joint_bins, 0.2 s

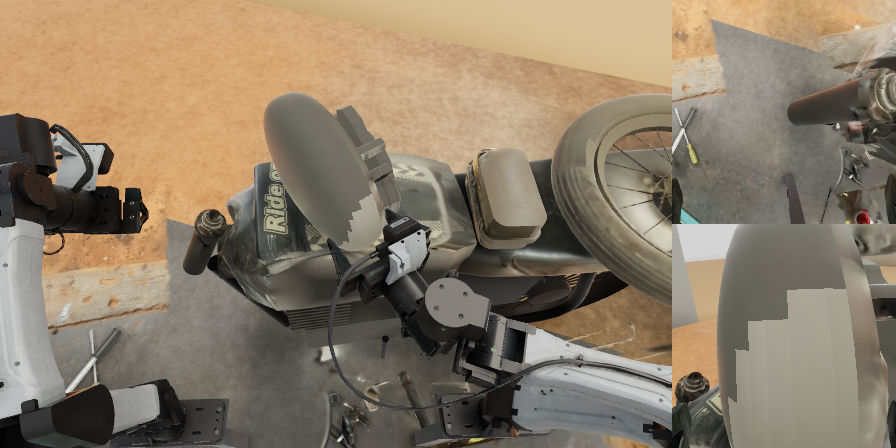R joints 69 55 45 9 39 1, 215 -44 105, 87 50 -1, 50 -87 -1, 98. L joints 13 78 99 -84 7 12, 276 353 67, 47 -1 -88, 0 -100 1, 98. Camera -85 9 632, 51 -2 -86, -2 -100 1

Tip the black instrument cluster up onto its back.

125 133 130 131 126 128 255 128 128 128 128 128 128 255
